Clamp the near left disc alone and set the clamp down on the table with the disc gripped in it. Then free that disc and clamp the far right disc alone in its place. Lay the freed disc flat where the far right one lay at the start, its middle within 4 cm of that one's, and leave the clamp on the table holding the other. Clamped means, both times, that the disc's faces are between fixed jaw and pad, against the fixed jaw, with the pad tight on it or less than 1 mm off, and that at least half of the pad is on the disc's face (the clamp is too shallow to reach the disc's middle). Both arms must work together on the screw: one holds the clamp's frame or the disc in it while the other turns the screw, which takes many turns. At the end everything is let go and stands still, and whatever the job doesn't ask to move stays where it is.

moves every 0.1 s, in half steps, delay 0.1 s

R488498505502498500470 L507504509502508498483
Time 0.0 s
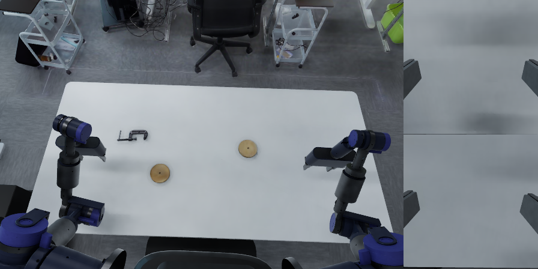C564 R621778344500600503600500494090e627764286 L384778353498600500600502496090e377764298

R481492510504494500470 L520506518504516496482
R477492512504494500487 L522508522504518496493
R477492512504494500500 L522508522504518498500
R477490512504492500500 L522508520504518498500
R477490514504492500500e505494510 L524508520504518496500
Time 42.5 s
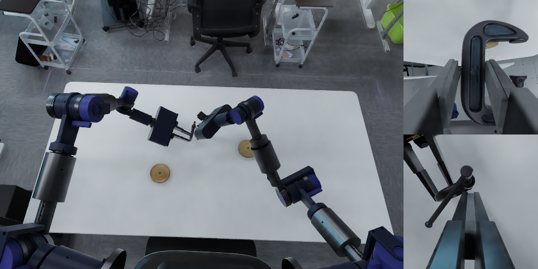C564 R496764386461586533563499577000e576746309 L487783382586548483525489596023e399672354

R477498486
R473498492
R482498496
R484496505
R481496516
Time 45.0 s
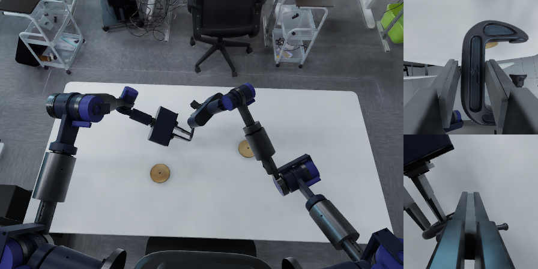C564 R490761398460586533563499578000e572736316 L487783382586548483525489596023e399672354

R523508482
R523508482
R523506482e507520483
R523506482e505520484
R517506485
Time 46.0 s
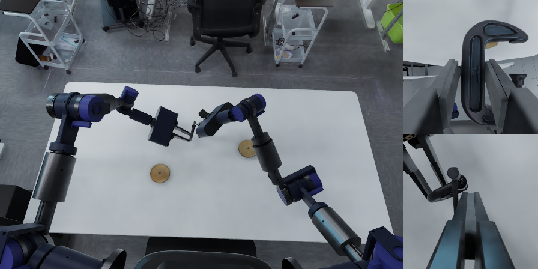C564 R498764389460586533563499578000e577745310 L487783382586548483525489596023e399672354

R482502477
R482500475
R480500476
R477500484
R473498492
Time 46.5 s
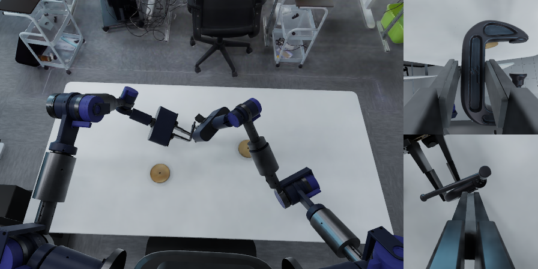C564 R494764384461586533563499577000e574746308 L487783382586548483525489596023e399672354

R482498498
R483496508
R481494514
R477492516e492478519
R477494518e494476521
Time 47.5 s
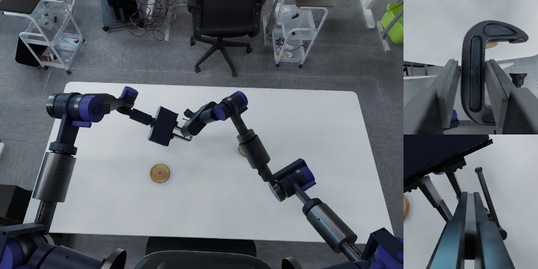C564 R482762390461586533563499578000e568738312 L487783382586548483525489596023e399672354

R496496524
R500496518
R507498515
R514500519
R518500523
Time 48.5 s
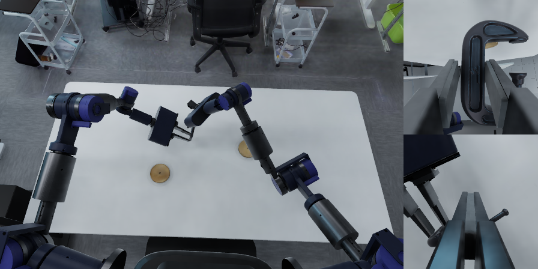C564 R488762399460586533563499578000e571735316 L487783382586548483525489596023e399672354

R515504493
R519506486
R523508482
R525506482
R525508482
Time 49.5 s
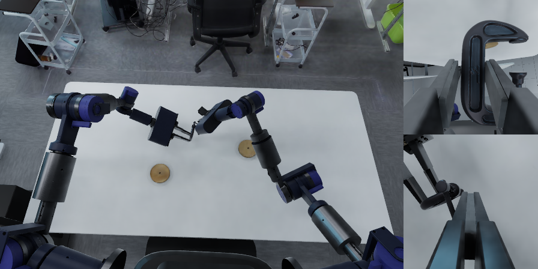C564 R497764392460586533563499578000e576744311 L487783382586548483525489596023e399672354

R502504482
R494504482
R486502479
R482502477
R480500478
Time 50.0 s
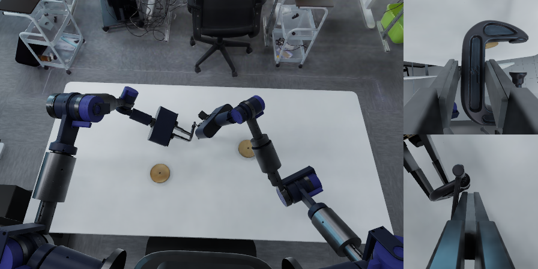C564 R497764387461586533564499577000e576746309 L487783382586548483526489596023e399672354

R480500476
R477500484
R473498492
R482498498
R485496507
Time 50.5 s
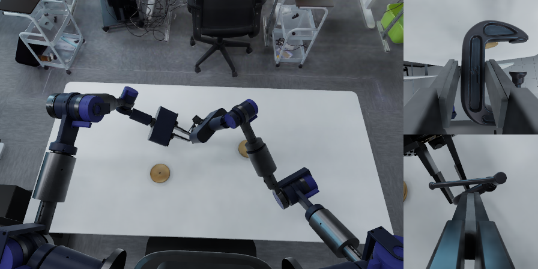C564 R491765383461586533563499578000e573746307 L487783382586548483525489596023e399672354

R481496516
R477494518e492478521
R477492518e492476521
R477492518
R475494516
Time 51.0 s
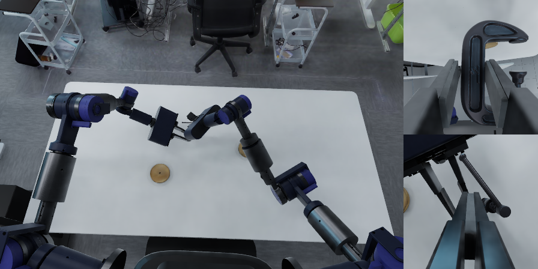C564 R486764387461586533563499578000e570742310 L487783382586548483525489596023e399672354

R477494516
R483494514
R490494519
R494496527
R498496518
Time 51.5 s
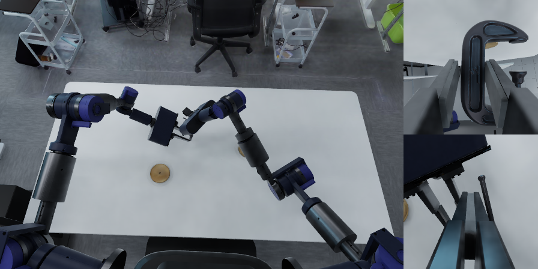C564 R482763391461586533563499577000e567737313 L487783382586548483525489596023e399672354

R507498515
R516500519
R518500523
R518500523
R518500523
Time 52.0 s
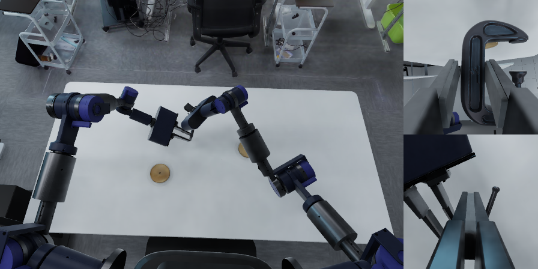C564 R484762396460586532563500578000e568735315 L487783382586548483525489596023e399672354

R523500516
R527502508
R518502502
R515504493
R521506484
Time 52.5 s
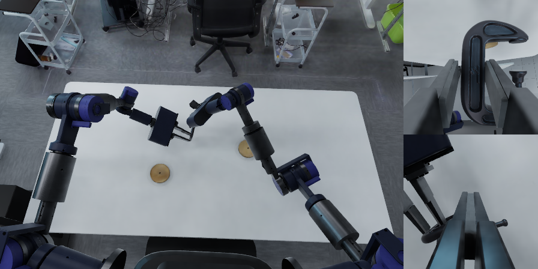C564 R489762399460586533563499578000e572736316 L487783382586548483525489596023e399672354

R523508482
R523508482
R523506482
R523506482
R523508482
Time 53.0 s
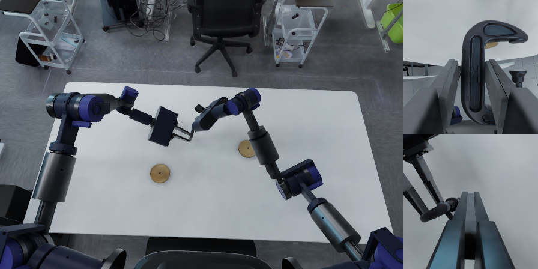C564 R495763394460586533563499578000e575741314 L487783382586548483525489596023e399672354

R519508486e503516484
R510506481e496516482
R504504474
R500504480
R493502485
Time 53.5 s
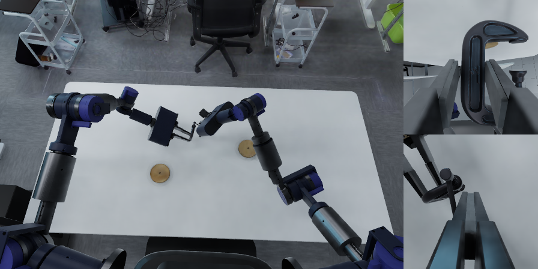C564 R498765390461586533563499578000e577745310 L487783382586548483525489596023e399672354

R486502481
R482502475
R482500475
R480500476
R477500486
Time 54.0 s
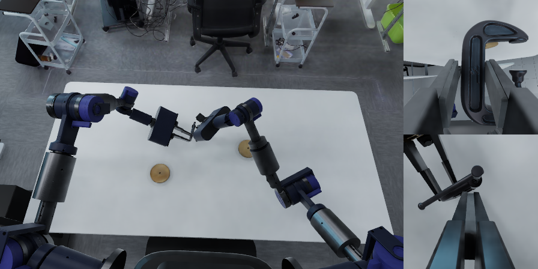C564 R494765384461586533563499577000e575746308 L487783382586548483525489596023e399672354

R473498492
R482500496
R482496506
R479496516e496480518
R477494518e494478521
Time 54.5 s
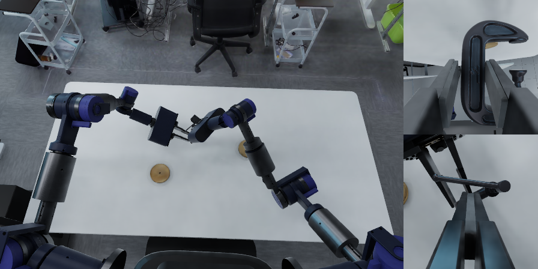C564 R489765384461586533563499578000e572745307 L487783382586548483525489596023e399672354

R479492518
R477492518
R475492518
R477494518
R483496514
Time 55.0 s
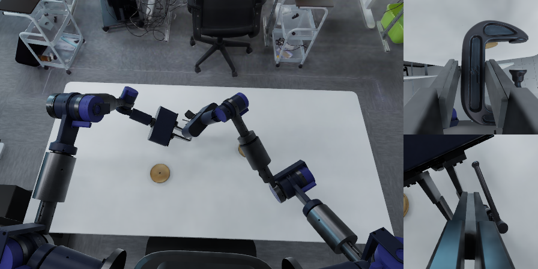C564 R484763389461586533563499578000e569740311 L487783382586548483525489596023e399672354

R491496517
R496496524
R498496518
R505498516
R514500519
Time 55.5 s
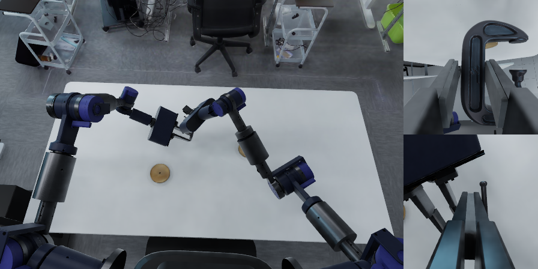C564 R482763393461586533563499577000e567736314 L487783382586548483525489596023e399672354

R518500523
R518498523
R518498523
R511498513
R517502507
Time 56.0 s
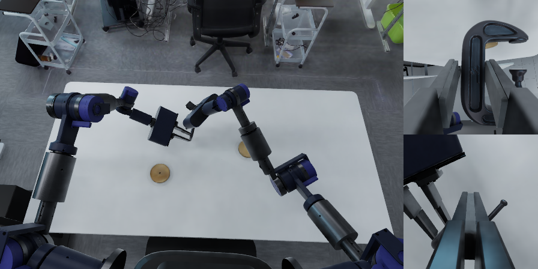C564 R485762398460586532563500578000e569735316 L487783382586548483525489596023e399672354

R524504504
R518502502
R515504493
R519506484
R523508482
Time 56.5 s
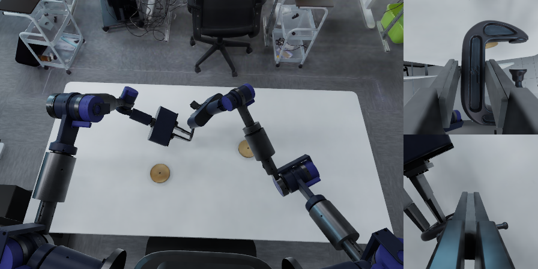C564 R490763398460586533563499578000e573737315 L487783382586548483525489596023e399672354

R523506482
R523508482
R523508482
R523506482
R519506486e503516486
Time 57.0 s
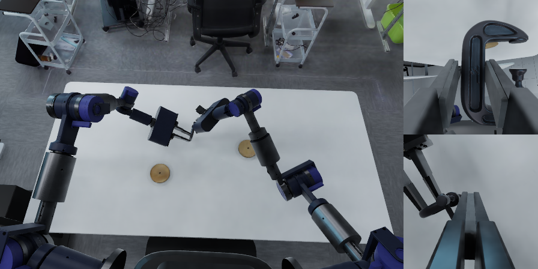C564 R496764393460586533563499578000e576742312 L487783382586548483525489596023e399672354

R510506481e498516482
R504506474
R500504480
R493502485
R484500481
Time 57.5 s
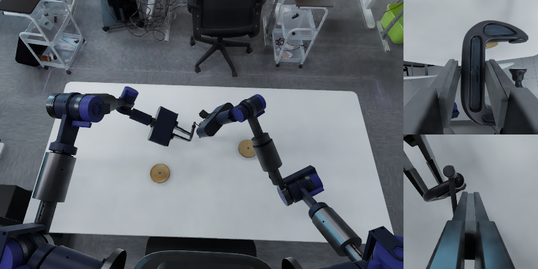C564 R498765389461586533563499577000e577746309 L487783382586548483525489596023e399672354

R482500475
R482502475
R480502476
R489500487
R486498495
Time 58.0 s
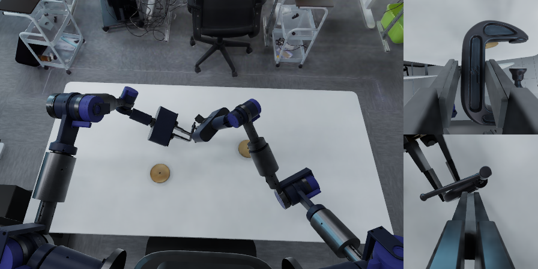C564 R494765384461586533563499578000e574747307 L487783382586548483525489596023e399672354

R476498496
R480498496
R484496505e497486514
R481496516e496480518
R478494520
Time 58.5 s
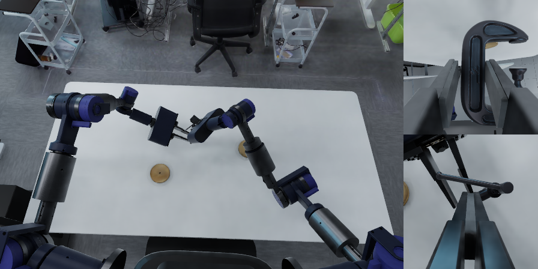C564 R489765384461586532563499578000e572744308 L487783382586548483525489596023e399672354

R477494518
R477492516
R477492518
R479494516
R483496514
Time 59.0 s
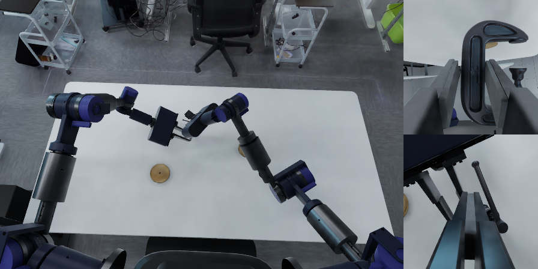C564 R484764389461586533563499577000e569740311 L487783382586548483525489596023e399672354

R489496517
R496496518
R498496518
R499498512
R503498510
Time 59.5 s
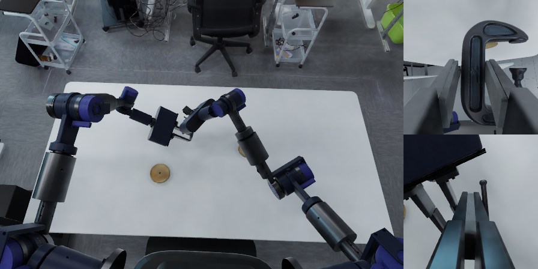C564 R482763393461586533563499577000e567736313 L487783382586548483525489596023e399672354

R507500509
R507500509
R507500507
R507500507
R507500507
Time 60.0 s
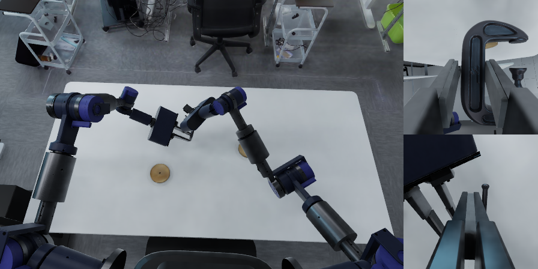C564 R482763394460586532563500578000e568736314 L487783382586548483525489596023e399672354

R505500508
R505500506
R505500506
R505500506
R504500504
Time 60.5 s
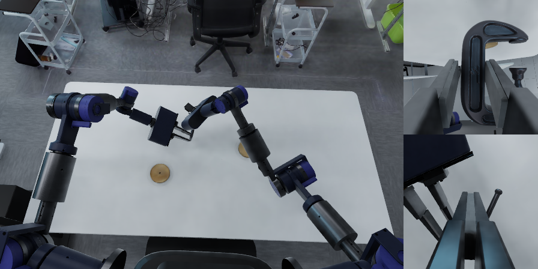C564 R484763396460586532563500578000e568735315 L487783382586548483525489596023e399672354

R502500504
R502500504
R502500504
R504500504
R504498504
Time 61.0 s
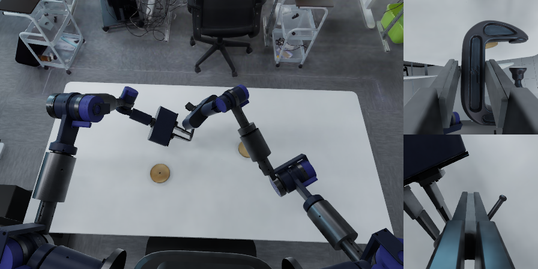C564 R484763397460586532563500578000e569735315 L487783382586548483525489596023e399672354

R502500504
R502500504
R504500504
R504500504
R502500504
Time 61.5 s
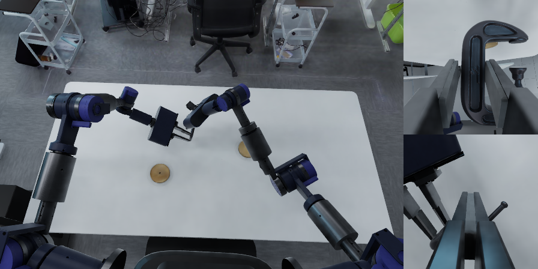C564 R485763398460586532563500578000e569735316 L487783382586548483525489596023e399672354

hold
hold
hold
hold
R512502501
R524504502
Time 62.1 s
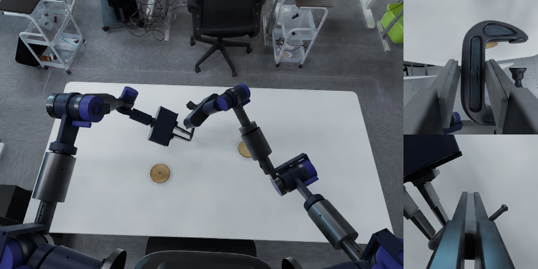C564 R486763399460586533563500578000e570735316 L487783382586548483525489596023e399672354

R518502502
R515504493
R519504486
R523508482
R523508482
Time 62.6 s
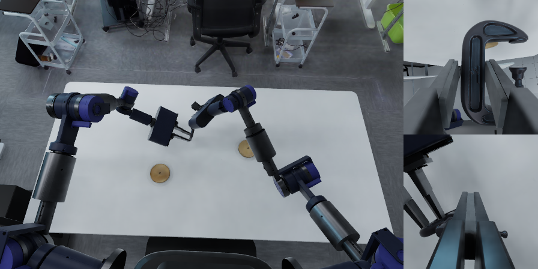C564 R491763397460586533563499578000e573738315 L487783382586548483525489596023e399672354

R523508482
R523506482
R523506482
R519506486e503516486
R510506481e497514484
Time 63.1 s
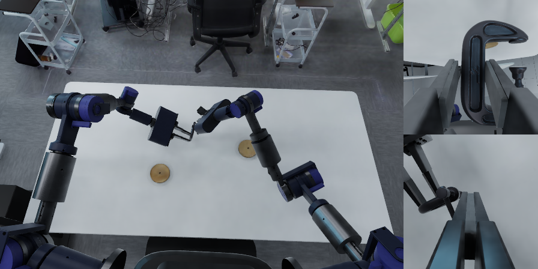C564 R498765393461586533563499577000e577743312 L487783382586548483525489596023e399672354

R504506474
R500504480
R492502483
R484502481
R482502477
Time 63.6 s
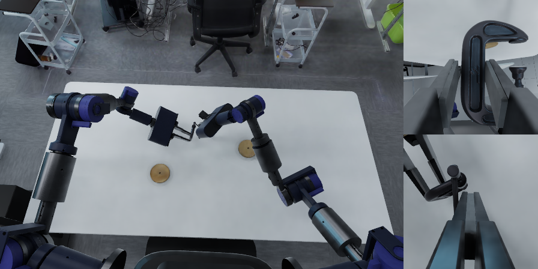C564 R498765389461586533563499577000e577746309 L487783382586548483525489596023e399672354

R482502475
R480500476
R477498484
R471498492
R480498498
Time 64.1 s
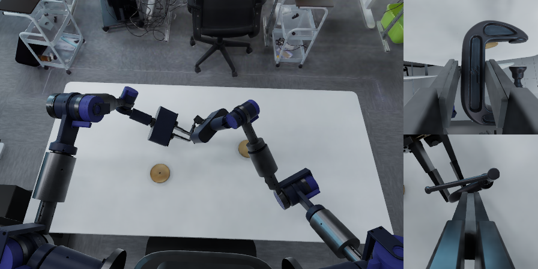C564 R492766383461586533563499578000e574747307 L487783382586548483525489596023e399672354

R484496505
R481496514e494480519
R477494518e492476521
R478492520
R477494518
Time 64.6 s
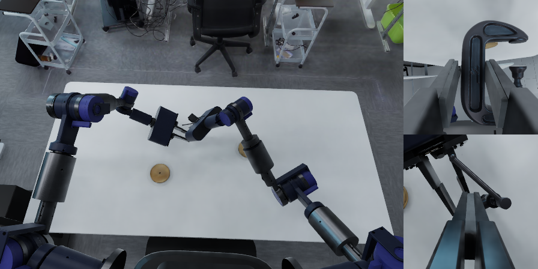C564 R487765386461586533563499578000e571743309 L487783382586548483525489596023e399672354

R475492518
R477494518
R483494514
R489496517
R494496525
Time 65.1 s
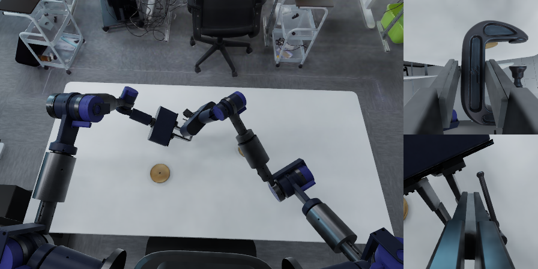C564 R482764390461586533563499577000e568738312 L487783382586548483525489596023e399672354

R498496518
R507496515
R516500519
R518500523
R518500523
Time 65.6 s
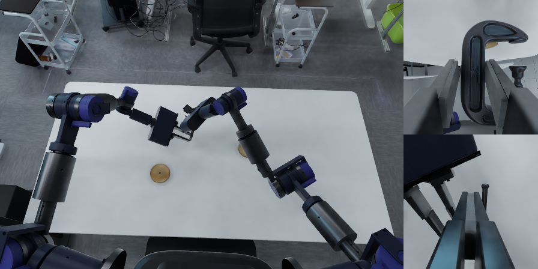C564 R483763395460586532563500578000e568736314 L487783382586548483525489596023e399672354

R518500523
R511500513
R515502507
R522502504
R518502502
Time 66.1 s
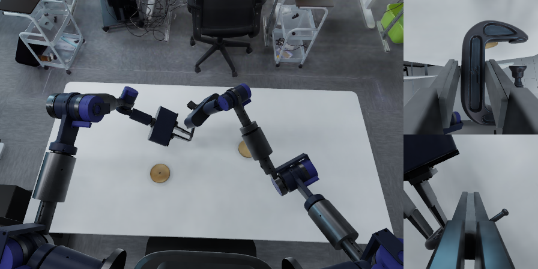C564 R488763399460586533563499578000e571736316 L487783382586548483525489596023e399672354

R517504492
R519504484
R523508482
R523508482
R523508482
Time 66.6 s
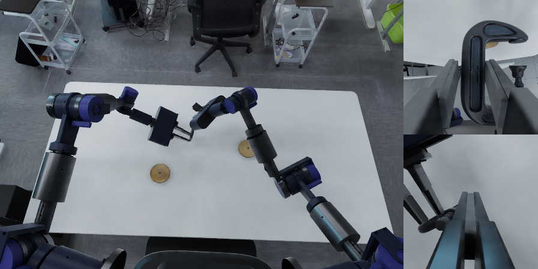C564 R492764397460586533563499578000e574739314 L487783382586548483525489596023e399672354

R523506482
R523506482e507520483
R519506486e503516486
R508506479
R504506474
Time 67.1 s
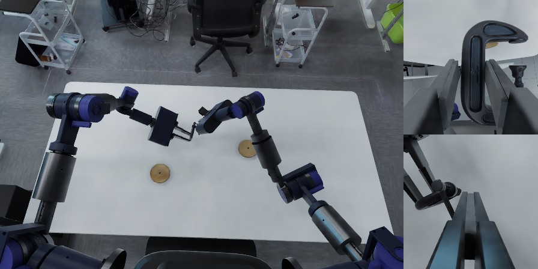C564 R498765392461586533563499577000e577744311 L487783382586548483525489596023e399672354

R502504482
R493502485
R484500481
R482502477
R482502475
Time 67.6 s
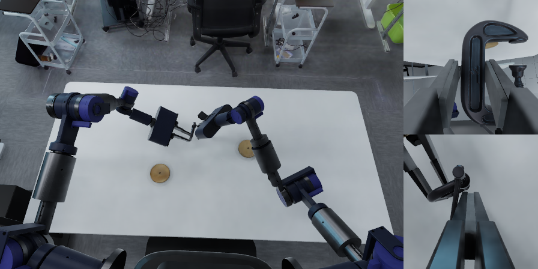C564 R497766388461586533564499577000e576746309 L487783382586548483526489596023e399672354

R480502476
R487500485
R483498493
R476498496
R482498498
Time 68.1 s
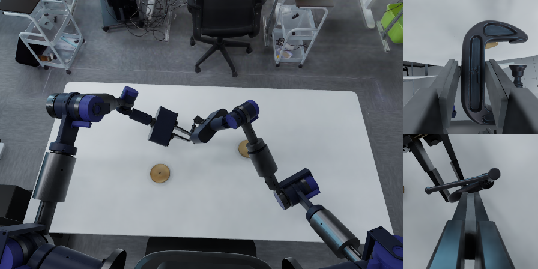C564 R492766383461586533563499577000e574747307 L487783382586548483525489596023e399672354

R485496507e497486514
R481496514e494480519
R477494518
R478494520
R477492518
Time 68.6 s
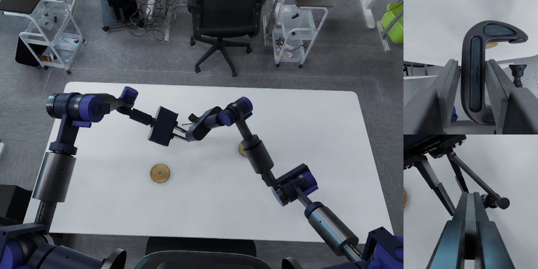C564 R487766386461586533563499578000e572743309 L487783382586548483525489596023e399672354

R477492516
R477494516
R481494514
R490496519
R496496524
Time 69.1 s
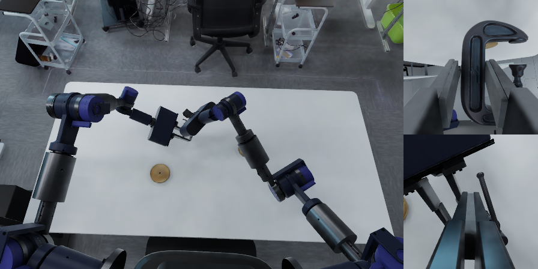C564 R482764390461586533563499577000e568738312 L487783382586548483525489596023e399672354

R500496518
R505498516
R514500519
R518500523
R518500523
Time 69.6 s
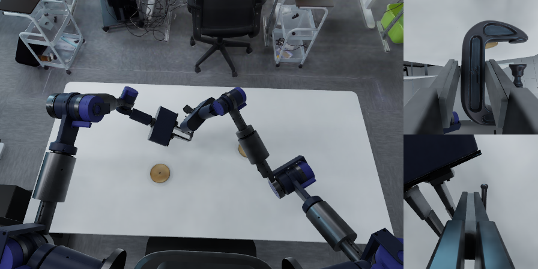C564 R483764395460586532563500578000e568736314 L487783382586548483525489596023e399672354

R518500523
R523500516
R527502508
R518502502
R515504493
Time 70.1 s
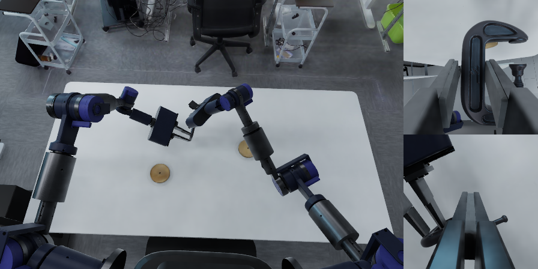C564 R488764399460586533563499578000e572736316 L487783382586548483525489596023e399672354

R519506484
R523508482
R523508482
R523508482
R523506482
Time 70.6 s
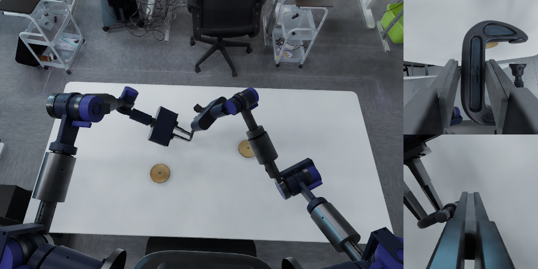C564 R493765396460586533563499578000e575740314 L487783382586548483525489596023e399672354

R523508482
R519506484
R510506481e499514484
R504504474e494516480
R500504480
